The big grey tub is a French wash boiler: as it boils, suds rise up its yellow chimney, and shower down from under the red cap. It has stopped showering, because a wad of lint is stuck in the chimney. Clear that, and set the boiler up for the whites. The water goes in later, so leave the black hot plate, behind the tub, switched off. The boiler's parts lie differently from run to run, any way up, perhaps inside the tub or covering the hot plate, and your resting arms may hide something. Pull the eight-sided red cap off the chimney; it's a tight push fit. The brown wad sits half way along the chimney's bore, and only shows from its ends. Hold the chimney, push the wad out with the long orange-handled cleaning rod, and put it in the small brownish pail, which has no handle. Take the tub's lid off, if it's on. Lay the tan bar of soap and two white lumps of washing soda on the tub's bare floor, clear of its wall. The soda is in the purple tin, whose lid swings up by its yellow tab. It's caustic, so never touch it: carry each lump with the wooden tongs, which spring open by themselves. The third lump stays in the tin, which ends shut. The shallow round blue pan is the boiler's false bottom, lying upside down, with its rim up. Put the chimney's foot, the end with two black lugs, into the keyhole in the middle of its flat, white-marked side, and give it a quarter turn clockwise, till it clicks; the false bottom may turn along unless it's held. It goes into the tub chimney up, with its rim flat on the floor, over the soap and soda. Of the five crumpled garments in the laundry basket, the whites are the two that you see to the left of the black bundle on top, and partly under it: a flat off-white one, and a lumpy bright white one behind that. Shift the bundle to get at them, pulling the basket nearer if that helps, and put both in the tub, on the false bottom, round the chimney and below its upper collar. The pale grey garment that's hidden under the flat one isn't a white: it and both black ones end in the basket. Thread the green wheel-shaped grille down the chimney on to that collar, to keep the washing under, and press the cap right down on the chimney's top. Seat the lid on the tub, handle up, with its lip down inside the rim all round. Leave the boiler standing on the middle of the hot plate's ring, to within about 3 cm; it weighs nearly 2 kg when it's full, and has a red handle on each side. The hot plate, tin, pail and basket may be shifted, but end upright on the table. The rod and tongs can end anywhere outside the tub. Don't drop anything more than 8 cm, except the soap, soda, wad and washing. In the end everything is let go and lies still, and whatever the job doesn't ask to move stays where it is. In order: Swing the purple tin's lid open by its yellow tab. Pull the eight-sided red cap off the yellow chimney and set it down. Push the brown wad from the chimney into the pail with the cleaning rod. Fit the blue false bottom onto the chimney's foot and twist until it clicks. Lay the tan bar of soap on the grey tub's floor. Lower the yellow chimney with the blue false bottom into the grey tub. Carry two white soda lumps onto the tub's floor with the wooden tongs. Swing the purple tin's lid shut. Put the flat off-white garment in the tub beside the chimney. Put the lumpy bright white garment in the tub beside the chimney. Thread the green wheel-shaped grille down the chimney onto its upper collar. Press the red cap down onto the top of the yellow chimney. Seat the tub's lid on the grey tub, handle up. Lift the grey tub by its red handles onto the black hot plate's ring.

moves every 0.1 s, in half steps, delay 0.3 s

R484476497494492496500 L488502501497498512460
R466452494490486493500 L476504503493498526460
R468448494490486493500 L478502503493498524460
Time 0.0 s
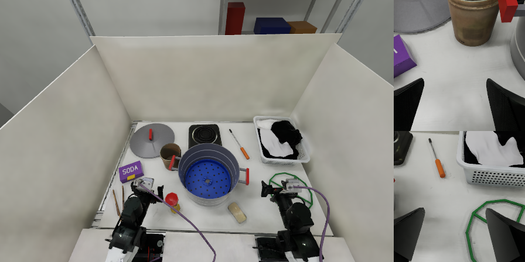C549 R583681331502508600600497499086 L441691332513523597599508485085

R456434496490482491500 L472492505495498528486
R456440496487484489500 L470476508500498530491
R452440496483482487500 L468468510502498532500
R436444497483478487500 L467462512502498536500
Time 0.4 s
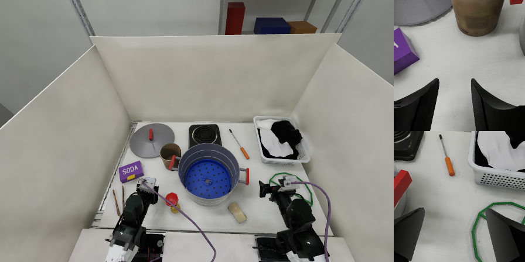C549 R577676330493514599600495507086 L439696332511531595597516484038

R438452499481478487500 L463458514502498538500
R442462499483480487500 L465456516504498534500
R438466497481482487500 L463456516504498534500
R432468493483480487500 L463454518504500534500
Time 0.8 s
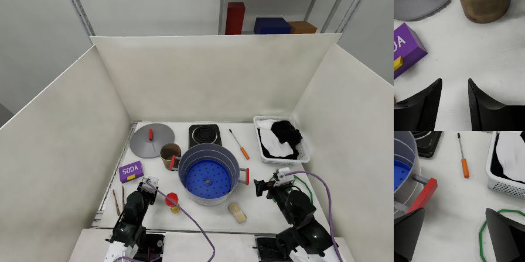C549 R567668329481523595597491522086 L435698331506538592594529482034

R429470492483480489500 L465452520504500534500
R429474492484482491500 L465452520502502534500
R429476490484484491500 L467452522502502534500
R423476488484482491500 L467450524504502534500
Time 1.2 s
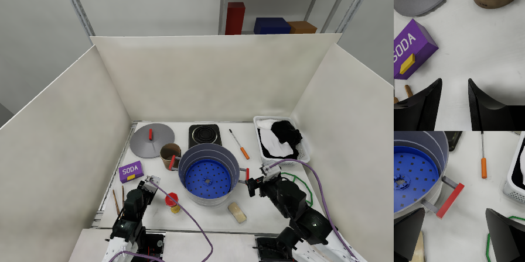C549 R555664329469535588592487537086 L430699331500545589588543479034

R419476486486482491500 L467452524504504534500
R421480484486482491500 L467452524504504534500
R419482480486482491500 L465450526502504534500
R445484485490488495500 L473448525507502526500
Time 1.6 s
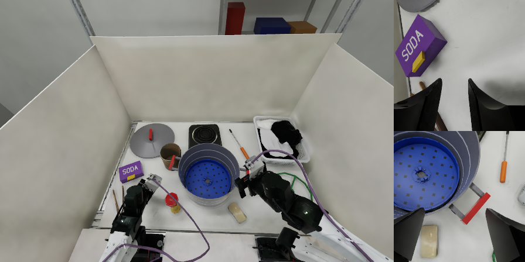C549 R542662327460546579585485551086 L426700332495551586580554473034

R445482483492488494500 L473450527505502524500
R439482479490486495500 L473452527505502524500
R417482474488482491500 L469452528503504528500
R433486479490486493500 L475454527505504524500
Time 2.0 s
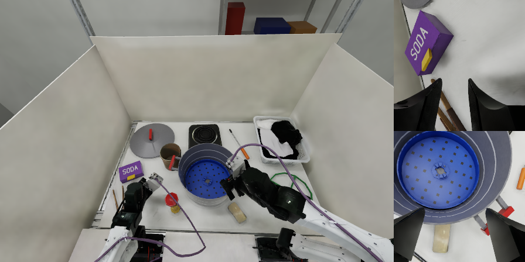C549 R530663325456556570577483562086 L422700332490556582570563466034

R437490475488486493500 L473454527505504524500
R437492473486484493500 L471452529503504524500
R418488468486480491500 L468452532501504528500
R430492472488484493500 L473454529503504522500
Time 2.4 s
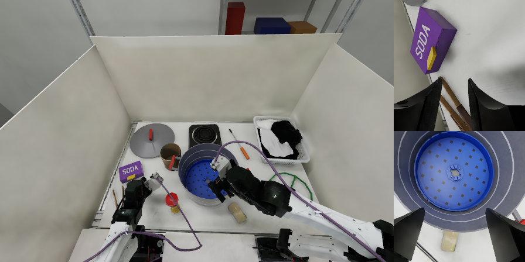C549 R519662322453562562570483570086 L419701333486559579562568460034

R434498469486482493500 L475456529503506524500
R434498467484482491500 L473456529501506524500
R418496466484478491500 L470456532499506526500
R432498469486482493500 L474454531503504522500
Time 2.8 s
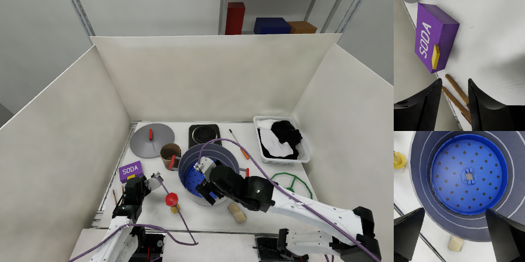C549 R507663319452569554562483577086 L416701333482564575554570453034

R436506467486482491500 L471458529501506522500
R436506467483480489500 L471462529499508524500
R418504464481476489500 L468460532497508526500
R436506467486480491500 L474460531501506522500
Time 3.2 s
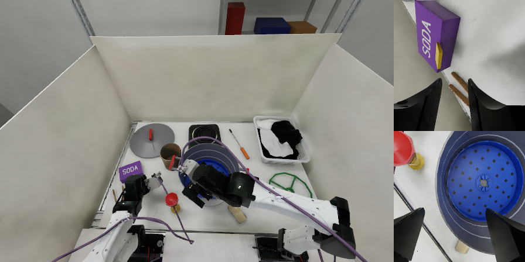C549 R496664316451575544553486583086 L413702334479567571545571446034

R446512469485478489500 L475460529503506520500
R457510472485480489500 L477460529503506518500
R449504477486480493500 L477462529503504518500
R455508476488480493500 L479462529505504516500
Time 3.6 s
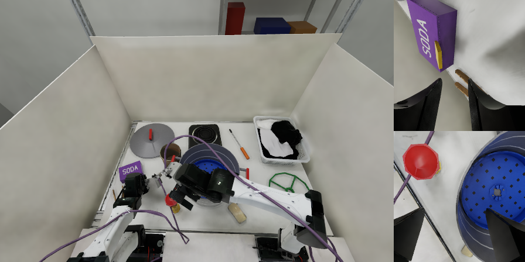C549 R484666313451580534546491589086 L410703335475570567535571439034

R469510474490482491500 L481462527507502514500
R477504477492484492500 L485460525508500510500
R479500481492486496500 L487460525510500507500
R481500483492488496500 L489460525512498505500
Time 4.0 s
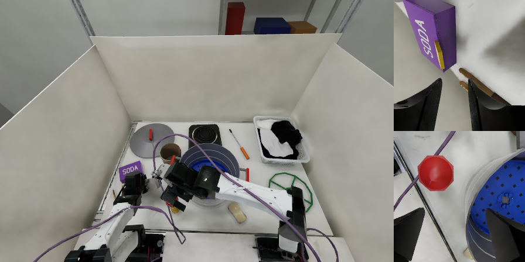C549 R477668311452584525539495592086 L409703336473572564529570434034

R483500485494488496500 L489462523512498503500
R481502487494490496500 L489462523512498503500
R483504487494490496500 L491466520512498501500
R485502487494490496500 L495476514508498502500
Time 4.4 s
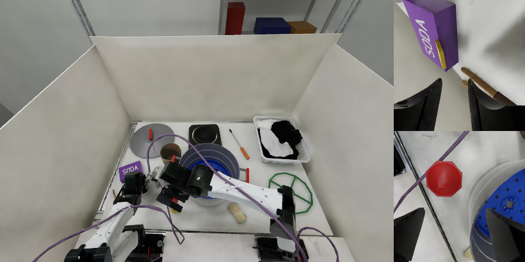C549 R473670310453586520534497594086 L408702336472572564526570433034

R491498488496492498500 L498490506
R497494488498494498500 L500496502
R499492490
R500492492
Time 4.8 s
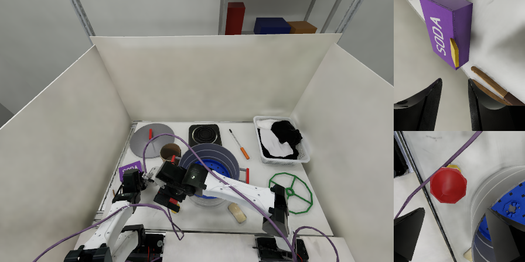C549 R471671310453587516532499595086 L407698339471568567526573437034

R498490492
R498494492
R500498492
R500502494
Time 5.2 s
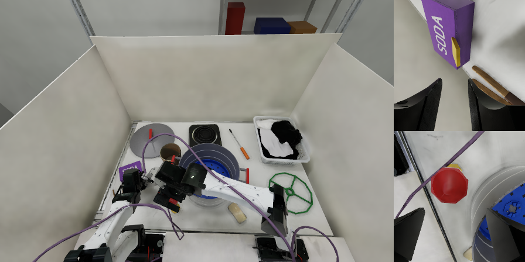C549 R471671309454587515531500595086 L406698339470568567526573437034

hold
hold
hold
hold
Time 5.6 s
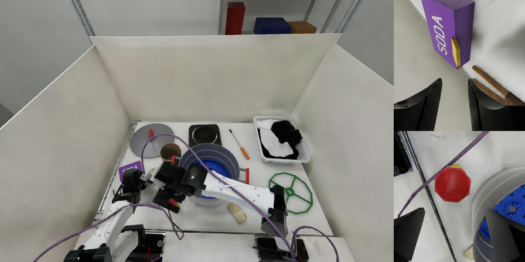C549 R471670308454587514529500596086 L406698339470568567526573437034

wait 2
R490516501500506502500 L493510518
R482528501500512502500 L488520533
R478532501500514502500 L488524539
R476544501500516500500 L488522539
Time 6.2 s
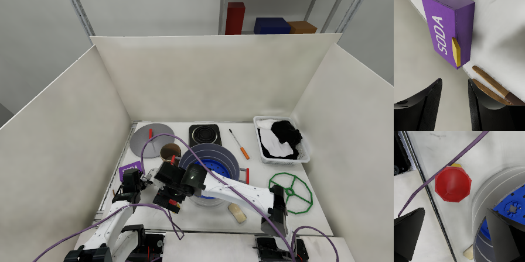C549 R471670308454588514529500596086 L406698339470568567526573437034

R478546505500516500500 L490512535
R480542509502516500500 L492508534506502502500
R484530509502514502500 L495506524
R486524509502512502500 L497510520
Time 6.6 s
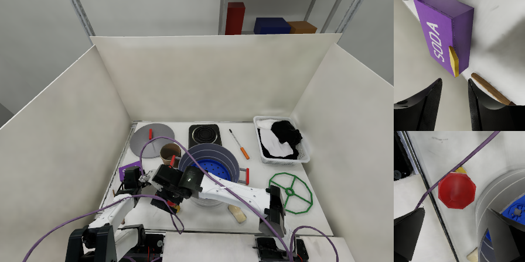C549 R468674307454588514532501595086 L405702343469570565528572436034

R488524509502510502500 L495510516
R488526509502508502500 L495514516
R490526508502508500500 L495514512
R490528508502508500500 L499508510
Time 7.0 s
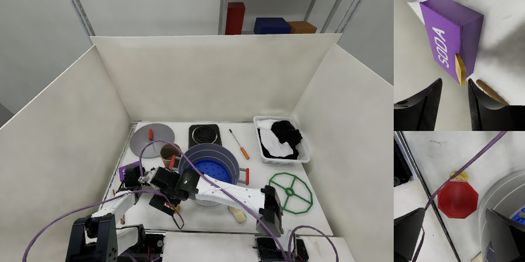C549 R466677308454588516535501594086 L404703346468568566528573438034

R490528508502508500500 L500506508
R490522508502508500500 L502504506
R494518508502506500500 L502508504498506500500
R496516506502506500500 L502508502498506500500
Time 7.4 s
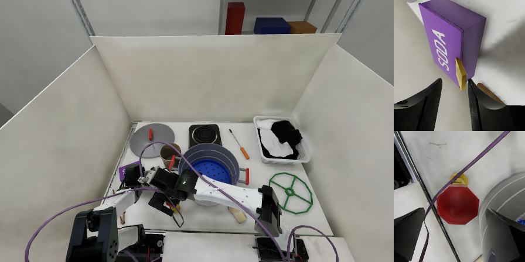C549 R465679308455588516536501593086 L403704348468567566528574439034

R496510506504506502500 L502506502
R496508506504506502500 L502506500
R498508506504506502500 L502504500
R500506504 L502504498
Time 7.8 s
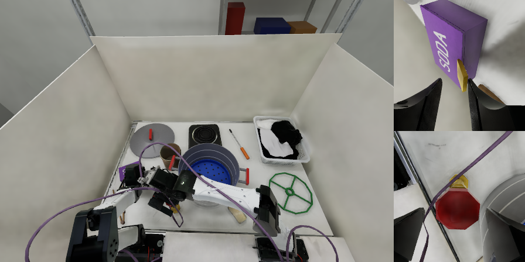C549 R464681308455588516536501593086 L403704348469567567527574438034

R500502504 L500504498
R498496502 L500504496
R498492502 L500502496
R500492500 L500502496
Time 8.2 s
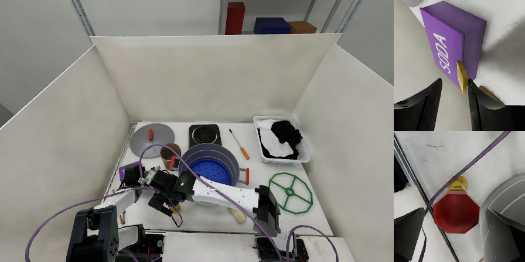C549 R464683309456588518538500593086 L403705349470568567526574438034

R500492498 L500502496
R502494498 L500502496
R502494498 L500502496
R502494500 L500502496
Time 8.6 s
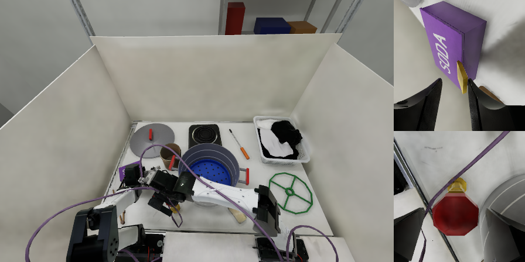C549 R464683309455587519539500592086 L403705349470568567526574438034

R502494500 L500502496
R502494500 L496492502498498498500
R502494500 L494480506498496498500
R502494500 L493462510
R502494500 L495444516498498498500
R502494500 L491426522498498496500
R502494500 L489418527496498496500
R502494500 L486422533494498496500
R502494500 L486430533490500495500
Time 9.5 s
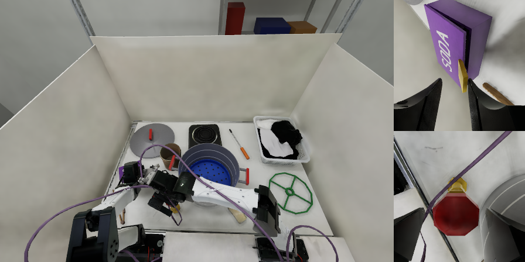C549 R464683309455587519538500592086 L402701350469569566527572437034

R502496500 L484444537486500495500
L480458541484502495500
L478472547482502495500
L477478551484502495500
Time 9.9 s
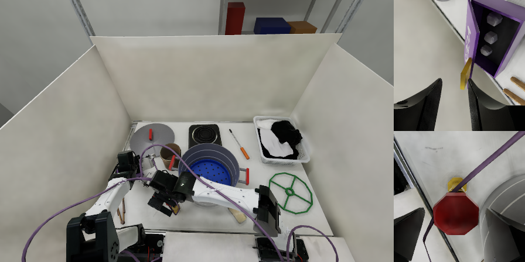C549 R464682309455587519538500592086 L399688356469568567528574439034

L475486557484502495500
L475492559486502495500
L484498539488504497500
L486504535488504497500
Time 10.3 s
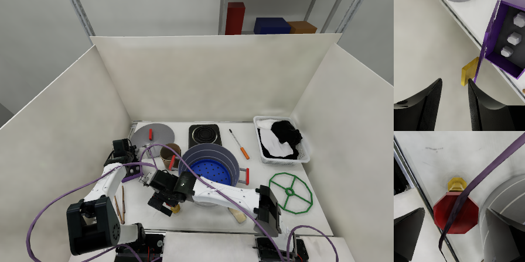C549 R464682309455587519538500592086 L395681366470571563531570435034

L489508529490504497500
L486508535490502497500
L489508527492502496500
L493508520492502496500
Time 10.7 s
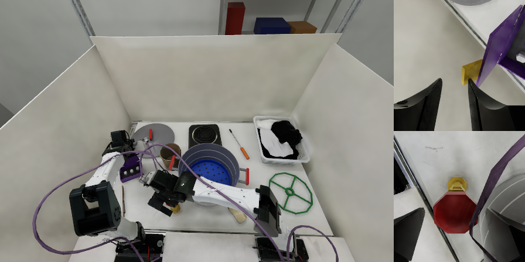C549 R464682309455587519538500592086 L391680373471574561531567433034

L495506516494502496500
L495506518494502498500
L495508518494502498500
L499506512494502498500
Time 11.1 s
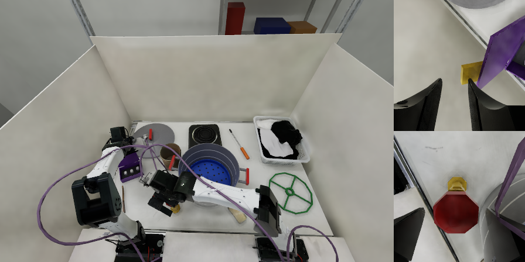C549 R464682309455587519538500592086 L389681378472576559532565431034

L497504512494502498500
L497504512494502498500
L495504514494502498500
L499506510
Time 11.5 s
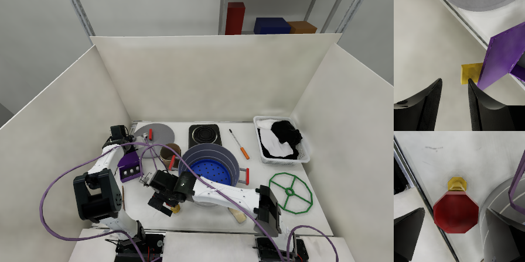C549 R464682309455587519538500592086 L388682380472576558532565431034

L500506504
hold
hold
hold
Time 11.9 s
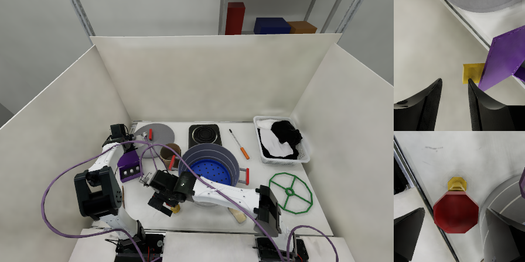C549 R464682309455587519538500592086 L387682382472577558532564430034

R502498500
R504494500
R504494500500500500460
R504494500500500500460
R502494500500500500460
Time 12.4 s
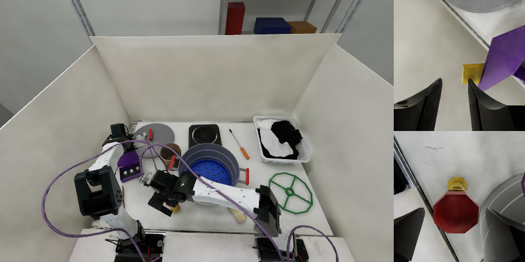C549 R464682309455587519538500592086 L387683382473577557532563429034

R502494500500500500460
R502494500500500500460
R502494500500500500460
R502476500
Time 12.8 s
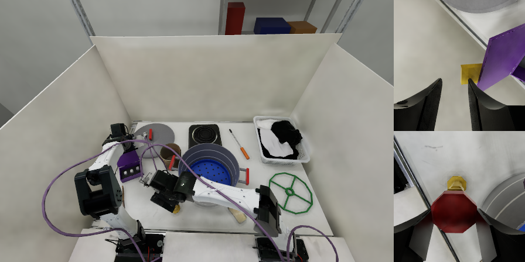C549 R464682309455587519538500592056 L387683382473578556532562428034

R502458500
R498438502
R492428502
R492444502
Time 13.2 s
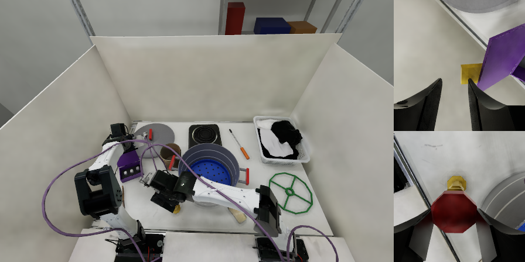C549 R465681309456588518538500592056 L387683382473578556532562428034

R498470500
R500500500495500490490
R500516500495500488490
R496522500495500490490
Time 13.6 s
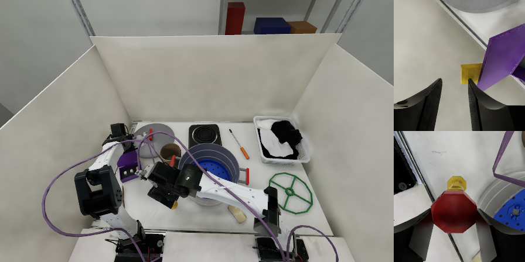C549 R464665309451585520539500592056 L387683382473578556532562428034

R492522500498500492490
R488522503
R486524505
R486524505
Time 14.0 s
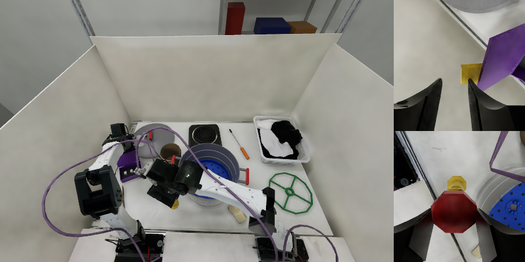C549 R466663308454586519538500592056 L387683382473578556532562428034

R484524505
R484522505
R488512505
R492502504
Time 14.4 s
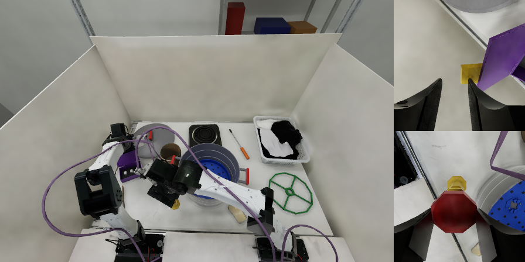C549 R466664308455587519538500592056 L387683382473578556532562428034

R492492502
R494490502502500506490
R494490500
R496492502
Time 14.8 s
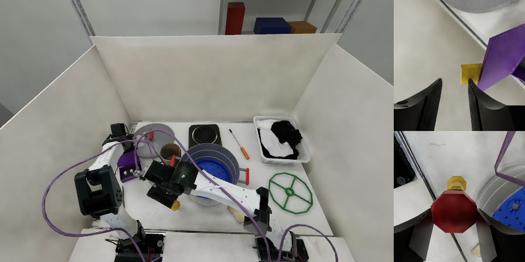C549 R465667309457589518538500592056 L387683382473578556532562428034

R500494500
R504494500
R506496498
R506496498
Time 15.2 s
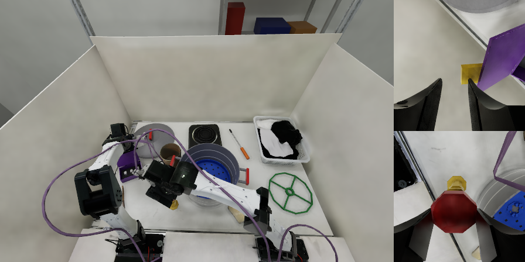C549 R464667309455588519538500592056 L387683382473578556532562428034

R506496498
R504492498
R504490498
R504490500
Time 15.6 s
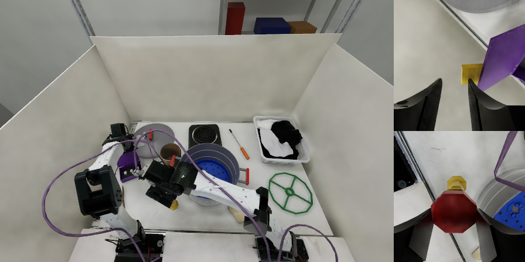C549 R464667309456588519538500592056 L387683382473578556532562429034

R504490500
R502496500
hold
R500504500
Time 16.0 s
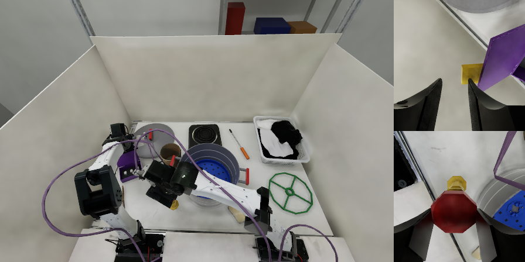C549 R464667309455587519538500592056 L387683382473578556532562429034

R500504500
R510476493496500504490 L500486502500500500514
R521450487495500512490 L500472502500500500514
R523446487495500512490 L500472500500500498510
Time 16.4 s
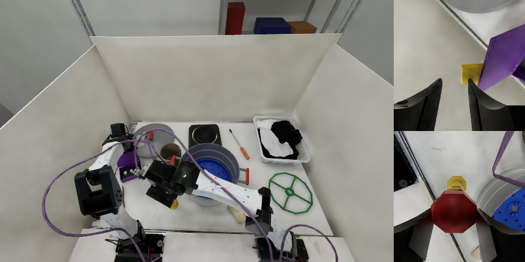C549 R464666309455587519538500592056 L387683382473578556532562429034

R533426488493502518490 L504474494
R534416498489506525490 L507480486494500496500
R538426502485508523490 L509476484494500494500
R537430518479514529490 L513464481496500492500
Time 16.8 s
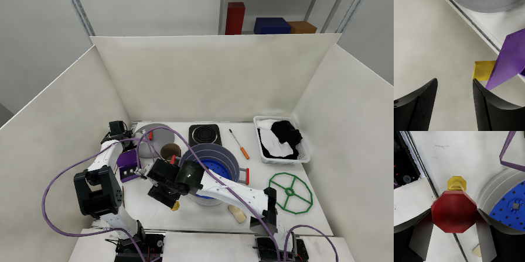C549 R467661307452586517537502593056 L387678384473576559531565431047

R531436528476518533490 L517454477496502492500
R520456547472522535490 L538454456497502482500
R505468562470526538490 L557456437499502474500
R486482547477518529490 L555464439499502476500
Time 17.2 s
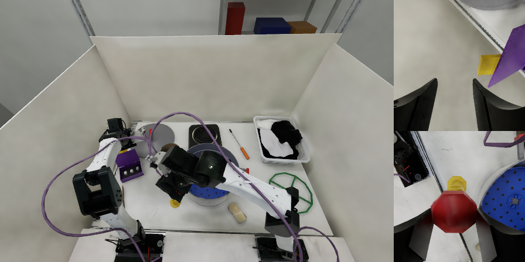C549 R474648309442580515541512591056 L387675384473577558531564430047

R473496551477516529490 L565464435499500474500
R467502560477516529490 L573478430496500470500
R468506548479510525490 L563496437493500472500
R467506562479512527490 L571494432492500470500
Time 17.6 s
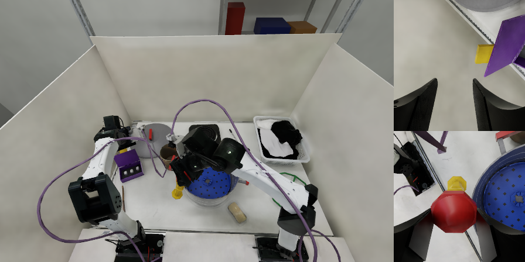C549 R480643319434574516550528582056 L391667380479578560535563430047

R462510572479512529490 L577496430490502470500
R459516562481510527490 L573504434489502473500
R454530570479510525490 L577502430488500471500
R448542579477508525490 L578504426488498471500
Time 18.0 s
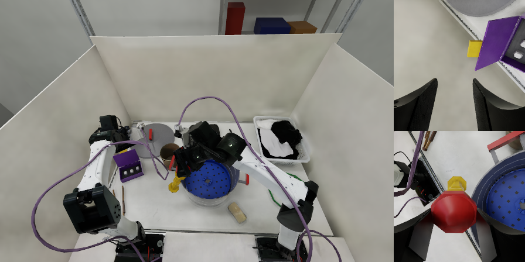C549 R479643327428567515553540575056 L397662374486578561541561432047

R448542571479506523490 L571506430489498473500
R446548577477504525490 L574506428489498473500
R444546577479502527490 L574508428487498473500
R442540573481500529490 L571512430487498473500
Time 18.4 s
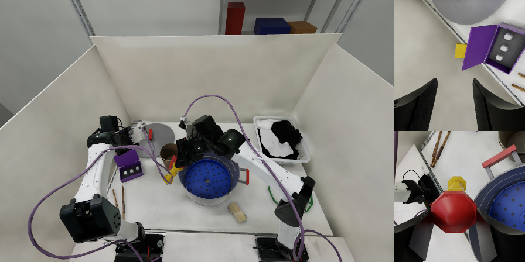C549 R476644336421560516552551568056 L405658367494579561546556431047

R436544575482498531490 L580512426486498471500
R432540574482496533490 L586510420486498469500
R441526553485494529490 L573514430487498475500
R436520549490490533490 L575518434489500473500
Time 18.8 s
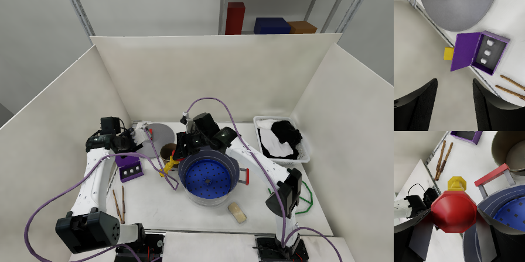C549 R472650347416553515549561562056 L413655361501579561551552432047

R434512543492488534490 L573526438491500472500
R442500535496488532490 L561532447489500477500
R440508531496486530490 L558528451491500478500
R443514523493486526490 L548524460493500482500
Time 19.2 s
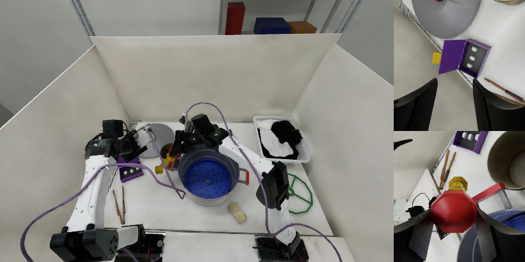C549 R466657355412546511543571556056 L422652355509578562556548432047

R441512521495484526490 L546528462491500482500
R447516517495486524490 L542524468493500484500
R460512510497488518490 L533520474495500486500
R466510504497488516490 L529522477495500488500
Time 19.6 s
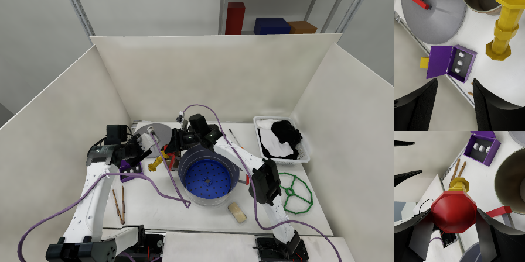C549 R459658359407536506534576556056 L428653351514578561558544431047

R468504504499488514490 L527522479495502490500
R468504504499488514490 L527520481497502490500
R468514504499490512490 L527520483497502490500
R470522500497490512490 L527520483497502490500
